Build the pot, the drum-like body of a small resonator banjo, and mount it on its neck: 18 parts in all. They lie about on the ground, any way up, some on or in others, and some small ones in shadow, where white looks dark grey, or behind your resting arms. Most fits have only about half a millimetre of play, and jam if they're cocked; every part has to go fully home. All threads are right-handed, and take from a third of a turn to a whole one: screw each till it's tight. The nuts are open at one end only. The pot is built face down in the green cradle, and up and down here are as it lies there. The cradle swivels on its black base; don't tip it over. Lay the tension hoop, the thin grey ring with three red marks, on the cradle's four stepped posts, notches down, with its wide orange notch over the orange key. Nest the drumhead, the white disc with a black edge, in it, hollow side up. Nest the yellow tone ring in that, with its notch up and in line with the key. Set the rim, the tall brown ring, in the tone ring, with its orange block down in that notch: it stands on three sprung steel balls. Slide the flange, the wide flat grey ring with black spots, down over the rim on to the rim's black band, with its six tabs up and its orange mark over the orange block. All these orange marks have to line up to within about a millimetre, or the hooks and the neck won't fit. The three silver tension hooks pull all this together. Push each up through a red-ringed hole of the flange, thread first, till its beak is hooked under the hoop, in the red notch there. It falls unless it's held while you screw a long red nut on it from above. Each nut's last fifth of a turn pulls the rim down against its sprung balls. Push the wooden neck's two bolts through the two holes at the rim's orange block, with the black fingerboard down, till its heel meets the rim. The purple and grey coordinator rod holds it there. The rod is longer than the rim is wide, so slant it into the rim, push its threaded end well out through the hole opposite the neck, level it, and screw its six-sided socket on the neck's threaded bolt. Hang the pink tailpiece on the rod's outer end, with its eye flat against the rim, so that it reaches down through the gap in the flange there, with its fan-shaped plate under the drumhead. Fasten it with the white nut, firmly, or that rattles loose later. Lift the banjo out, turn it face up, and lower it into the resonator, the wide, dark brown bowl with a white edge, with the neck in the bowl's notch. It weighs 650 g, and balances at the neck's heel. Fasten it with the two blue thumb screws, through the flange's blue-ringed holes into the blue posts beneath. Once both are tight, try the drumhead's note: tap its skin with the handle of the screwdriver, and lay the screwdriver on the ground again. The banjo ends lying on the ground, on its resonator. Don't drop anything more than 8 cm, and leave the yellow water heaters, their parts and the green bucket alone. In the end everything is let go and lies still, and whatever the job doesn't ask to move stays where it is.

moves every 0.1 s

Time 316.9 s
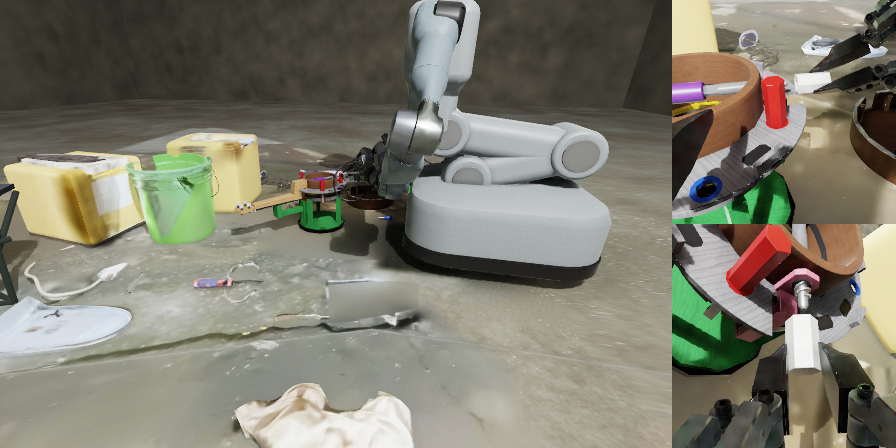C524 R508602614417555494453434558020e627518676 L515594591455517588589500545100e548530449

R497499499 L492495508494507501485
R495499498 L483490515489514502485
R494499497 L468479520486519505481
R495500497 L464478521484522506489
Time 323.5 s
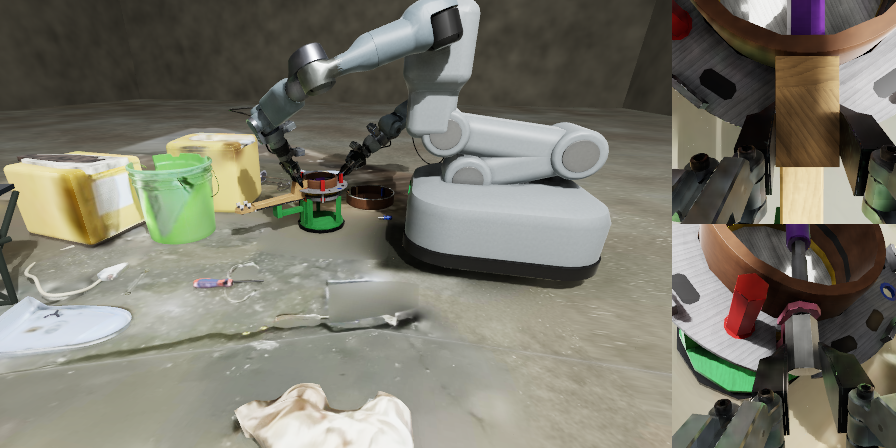C524 R504602610431568475441466573020e624517678 L465605580535590526561499421030e488500495

R498498501485500489490
R498498502485499489490
R497498502485499489490
R497498502485500489490
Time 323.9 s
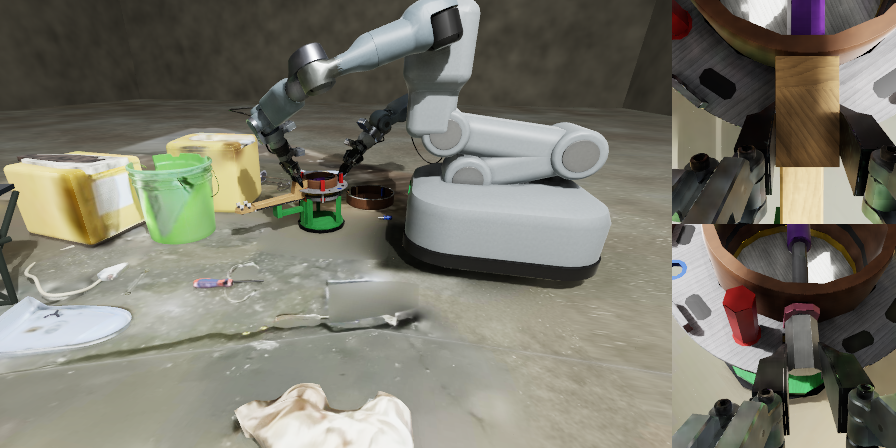C524 R504602609441571461437491577020e622515681 L465605580535590526561499421030e488500495

R497499502485501489490
R497499502485500489490
R497499502485500489490
R497499503485501489490
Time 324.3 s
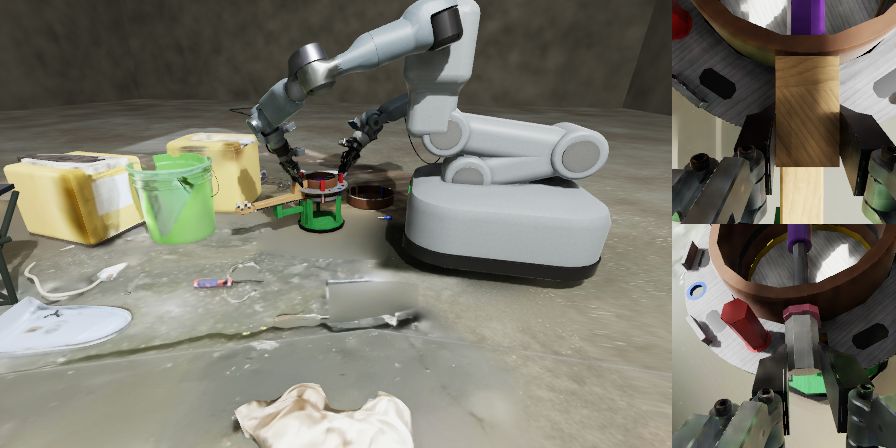C524 R504601609455569443439522576020e617516682 L465605580535590526561499421030e488500495

R497500503485501488490
R497500503485500488490
R497501503485500488490
R497501503484501488490e478505503
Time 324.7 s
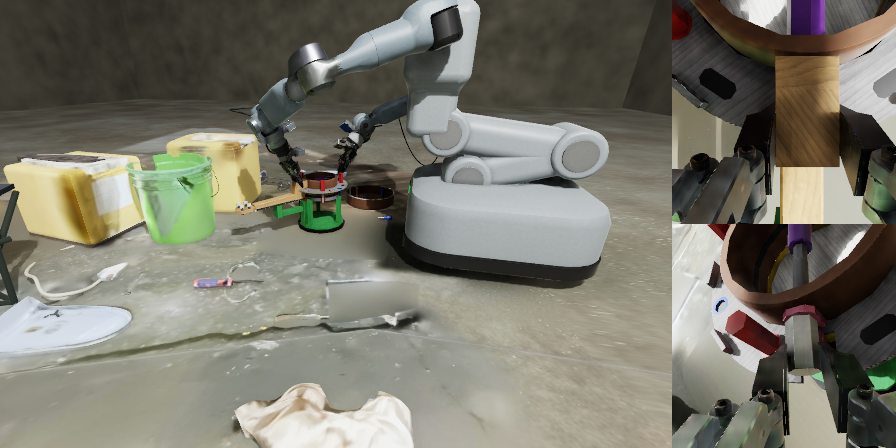C524 R504601609465563430444545569020e612520681 L465605580535590526561499421030e488500495

R497501502484501488490e477504504
R498502503485500488490
R498501503485500488490
R498501503485501487490
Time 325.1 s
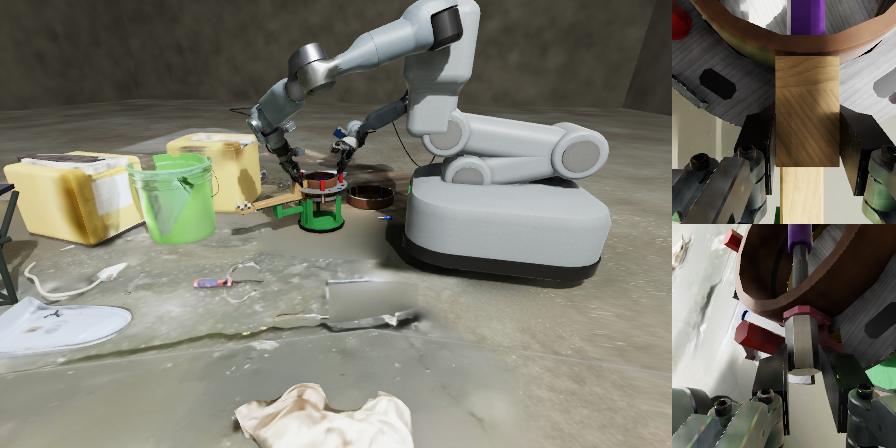C524 R503601609476549416455571554020e602523680 L465605580535590526561499421030e488500495

R498501503485501487490e474505500
R498501502485501488490e472504500
R499502502485500488490
R499502502484500487490
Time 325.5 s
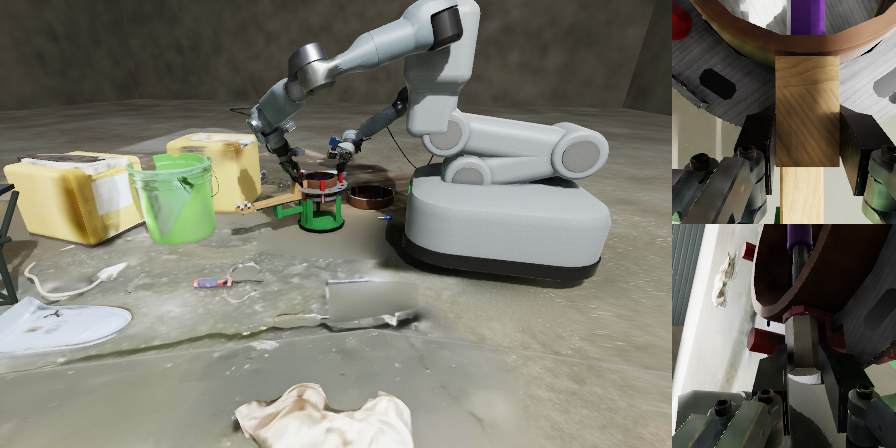C524 R503600609483533407470588536020e592526679 L465605580535590526561499421030e488500495

R498502502484500487490
R498502503485501487490e468504495
R498502503492501492490e479498500
R499502503
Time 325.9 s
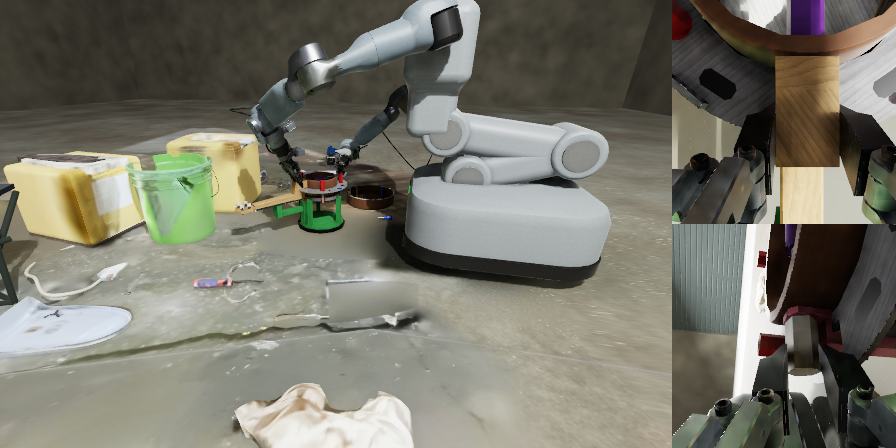C524 R503601609486519403482596521019e583529676 L465605580535590526561499421030e488500495

hold
hold
hold
R500500501500500500514
R500500501500500500505
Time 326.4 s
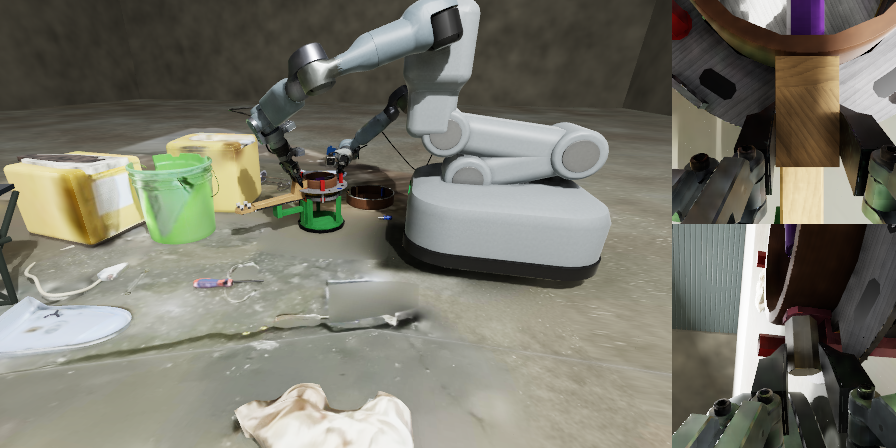C524 R503601609486519403482596521023e582529676 L465605580535590526561499421030e488500495

hold
hold
hold
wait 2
R502499509501500501506
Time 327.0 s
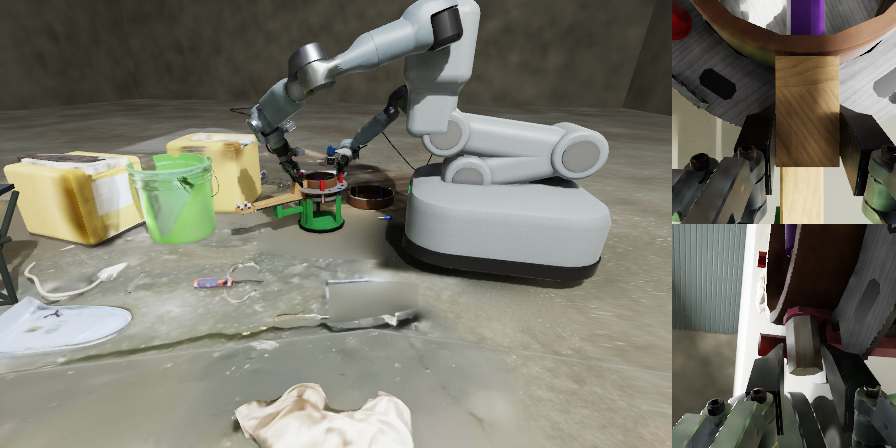C524 R503601609486519403482596522025e583528677 L465605580535590526561499421030e488500495

R503497517501500502506
R504498515507502510506
R504500507513504518500e528478519
R507498499516505524500e539473521
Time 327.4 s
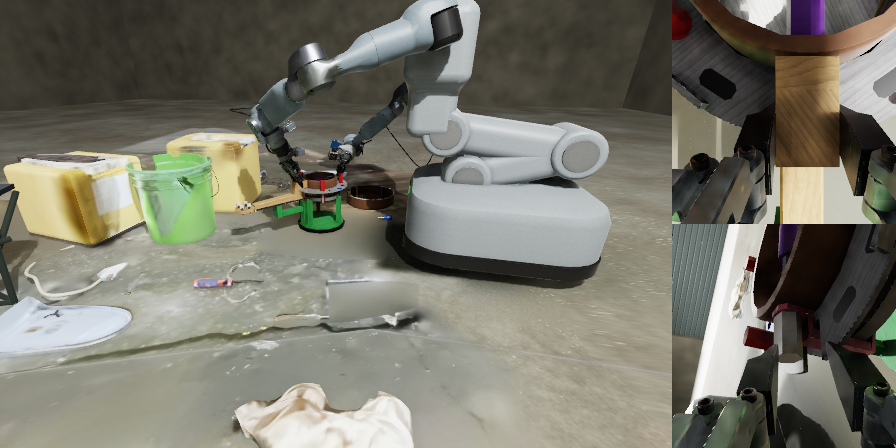C524 R503601616476529407466587536031e590522682 L465605580535590526561499421030e488500495

R510498494518504527500
R510497491518504528500
R508496492518504527500
R508496492518504527500
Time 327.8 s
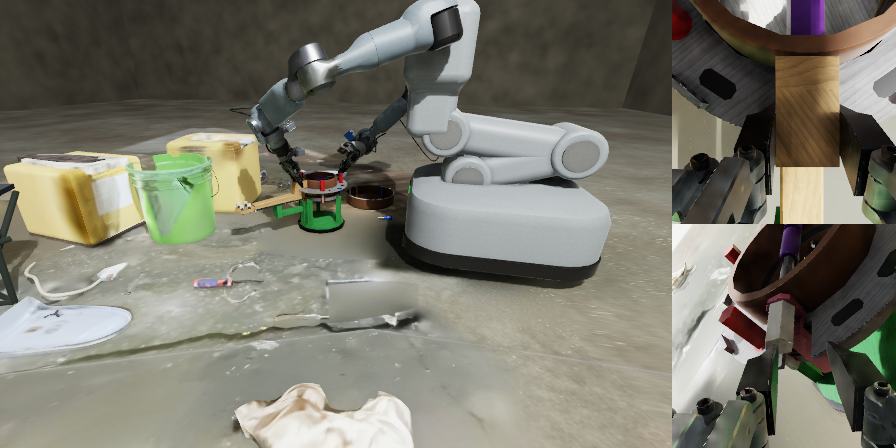C524 R504602616455540420440553560031e605513687 L465605580535590526561499421030e488500495

R508497491518505527500
R508498491518505527500e526492497
R507498491517505527500e524499493
R504498492517505527500
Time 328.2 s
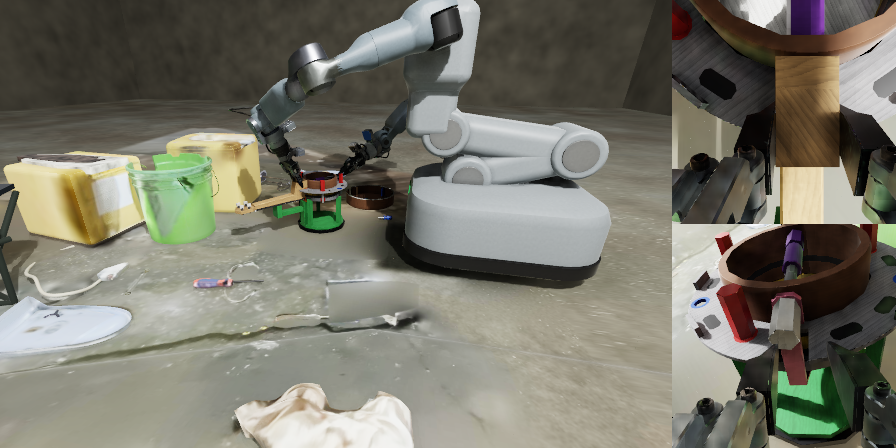C524 R505602615433537435432506573031e614509687 L465605580535590526561499421030e488500495

R504499491517505527500
R504499492514505523500
R503500494512505518500
R501501499506503509500
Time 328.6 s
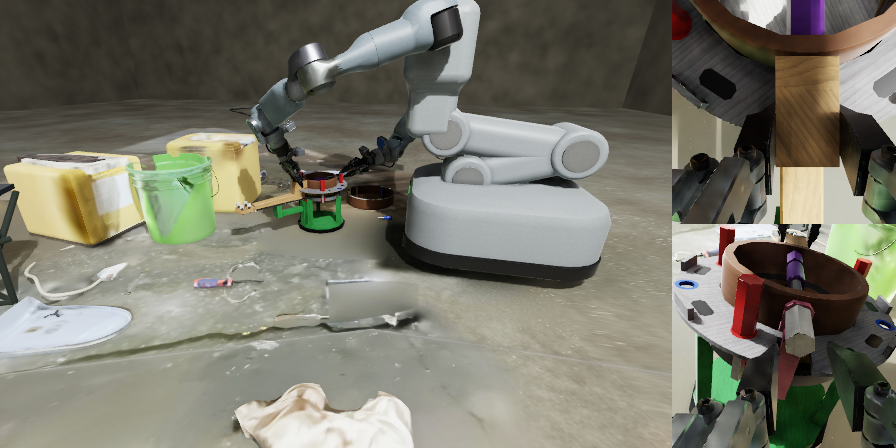C524 R506601612421527445439472575031e620514682 L465605580535590526561499421030e488500495

Re508506492
Re506503495
hold
hold
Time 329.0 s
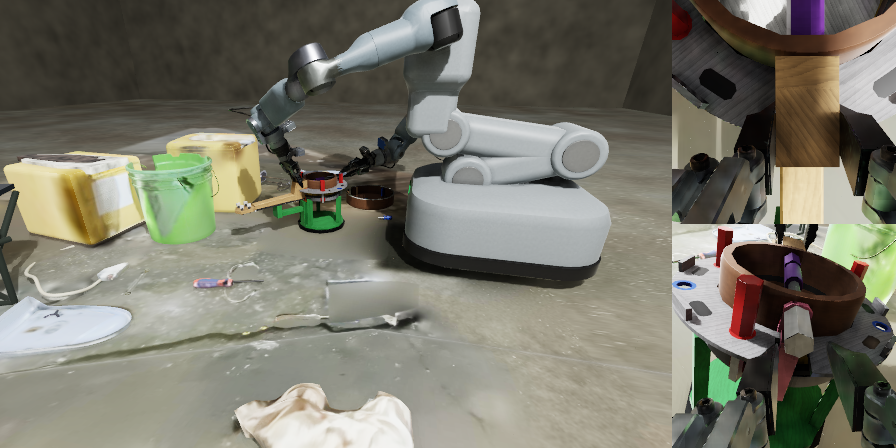C524 R506601612419525446441471575031e622516680 L465605580535590526561499421030e488500495

hold
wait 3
R497501497
R495501495
R494500495
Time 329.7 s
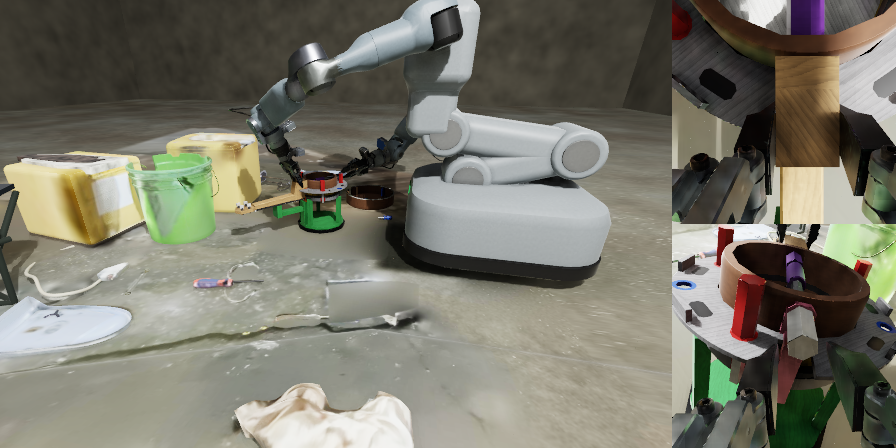C524 R505601611419525446441471575031e622517679 L465605580535590526561499421030e488500495

R494499496
R494500495
R493499495
R496499496
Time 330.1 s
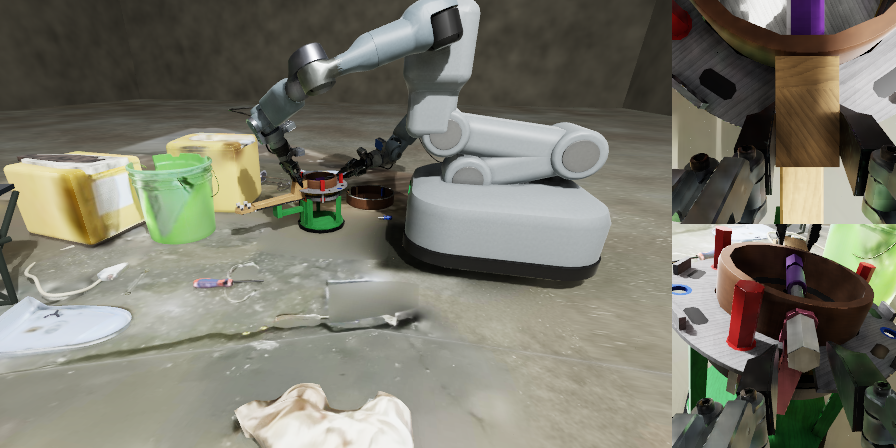C524 R503602610419525446441471575031e621518679 L465605580535590526561499421030e488500495

R498499498
hold
R499499499500500500469
R500500499500500500469
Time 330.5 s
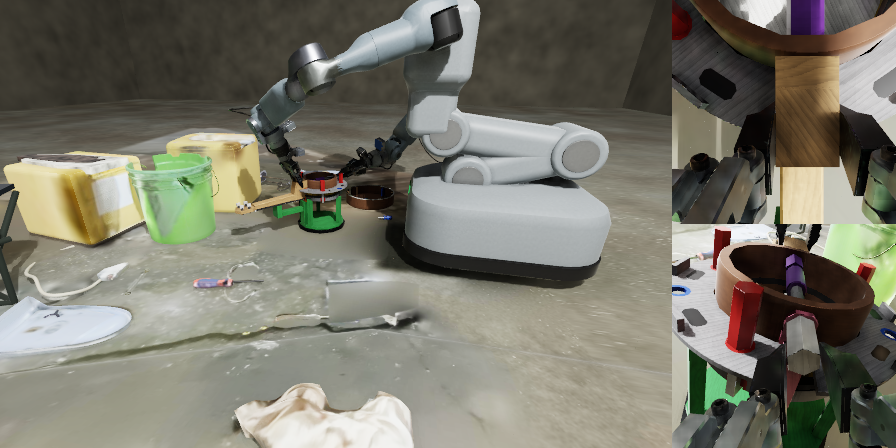C524 R503602609419526446441471575019e621519678 L465605580535590526561499421030e488500495

R500499499500500500479
R500499499500500500484
R500499499500500500484
R500499500500500500484
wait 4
R500499499493500494490
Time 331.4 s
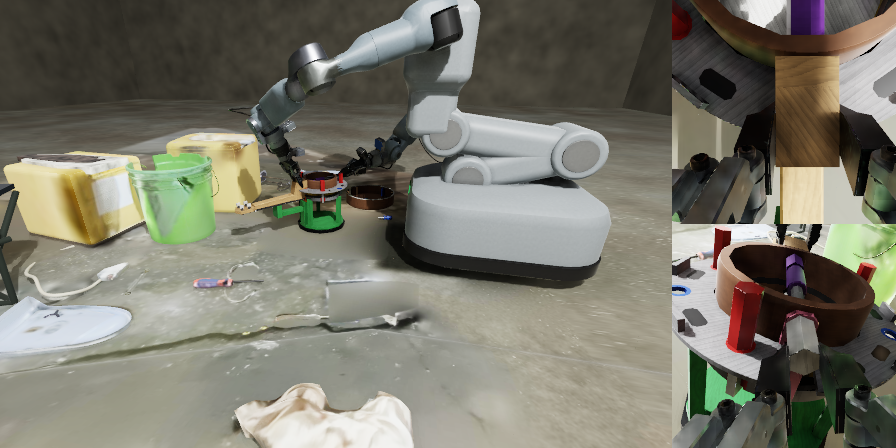C524 R503602609420526447441471575018e621518679 L465605580535590526561499421030e488500495

R500500499486500489490
R500500500483500487490
R500500500482500486490
R500500500482500485490
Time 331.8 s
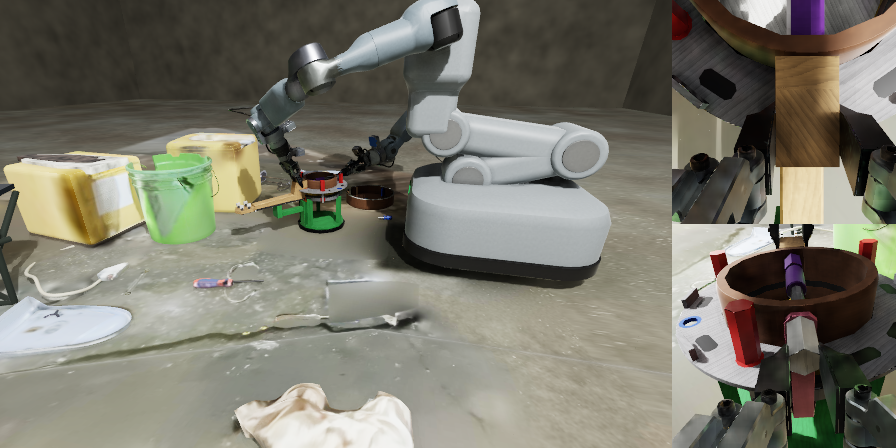C524 R503601609425528440439506579018e618517681 L465605580535590526561499421030e488500495

R499500500482500485490e498503499
R499500499482500486490e499505497
R499500500482501486490
R500501500482500486490
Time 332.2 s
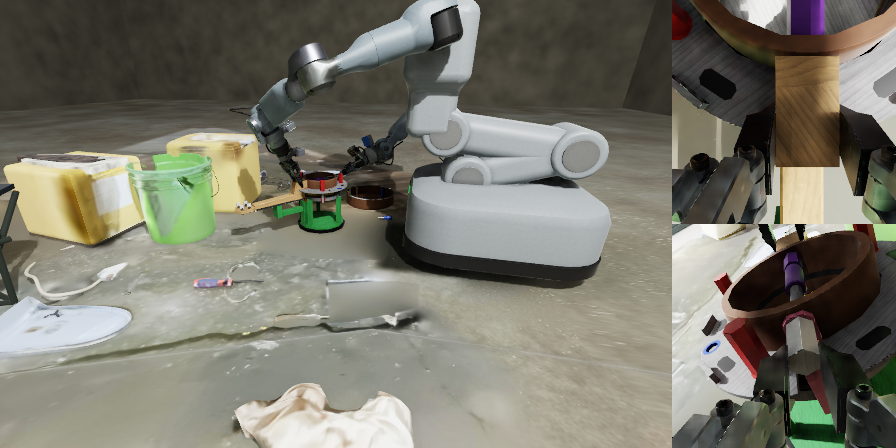C524 R503601609431527433444539573019e616518680 L465605580535590526561499421030e488500495

R500501500481500486490
R500501500482500486490
R500501500483500487490
R500501500491500493490
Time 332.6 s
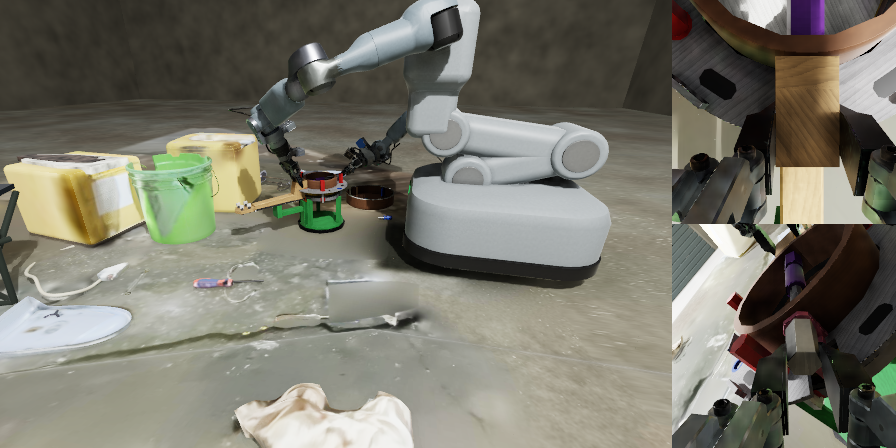C524 R503601609435523428454563562020e614520680 L465605580535590526561499421030e488500495

R500501500497500498490
hold
hold
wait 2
R500501499500500500514
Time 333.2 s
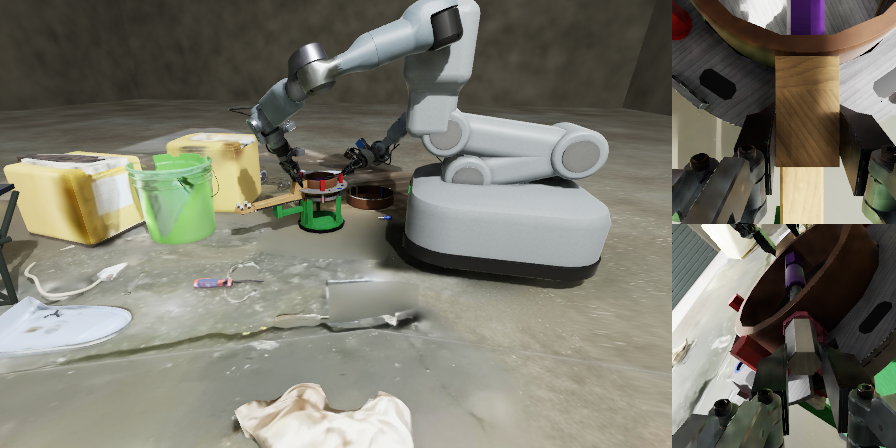C524 R503601609436522427454566560020e614521679 L465605580535590526561499421030e488500495

R500501499500500500506
hold
hold
hold
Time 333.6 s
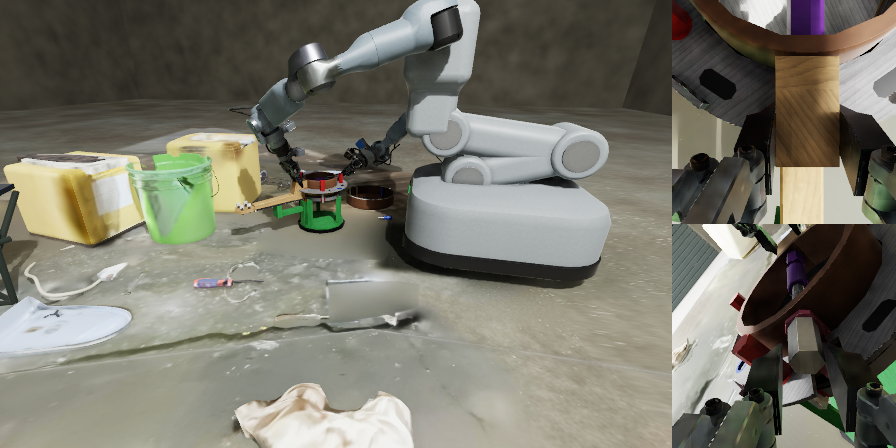C524 R503601608436522427454566560026e614521679 L465605580535590526561499421030e488500495

hold
R504498507
R509497512
R515495517
R517494518
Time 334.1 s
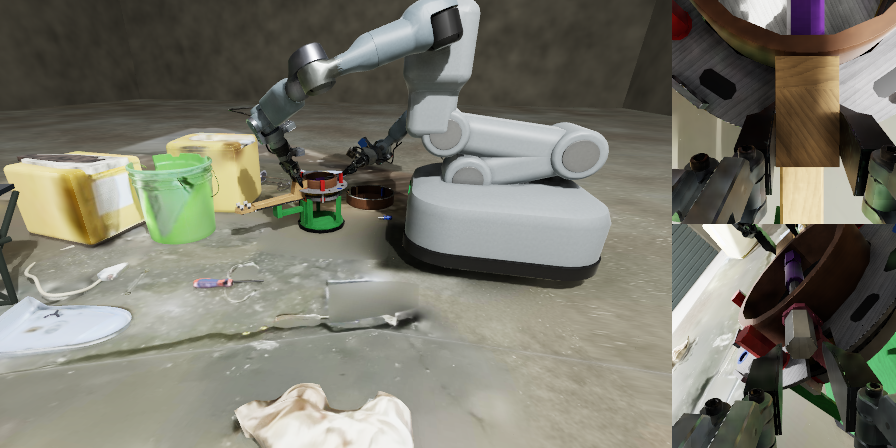C524 R507600613436522427455566560026e615517681 L465605580535590526561499421030e488500495

R517494519500500500508
R516493518500500500508
R510496511500500500506 L500496500e497491500
R504498503 L500492500e496489499
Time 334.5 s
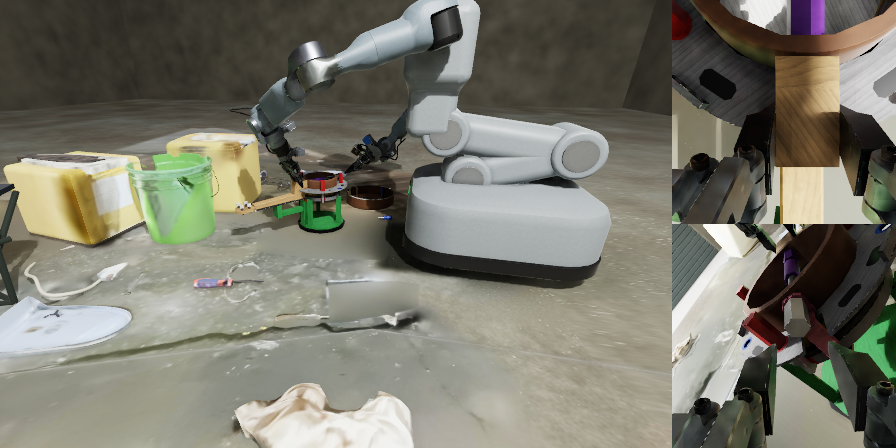C524 R512599619436523427455566560033e617513684 L465604580535590526561499421030e488499495

L500489499
L499487500
L500484502
L502482505
